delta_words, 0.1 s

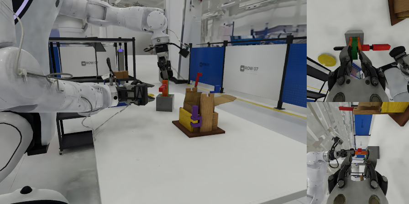R -7 147 768, 87 -1 50, 1 100 0, 42. L 60 110 928, 17 98 -10, -22 -6 -97, 18. Camera 267, 0 24 97, 100 0 0

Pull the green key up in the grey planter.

R open 1 L left 2 down 2 away 2 tipaway 0 close 18
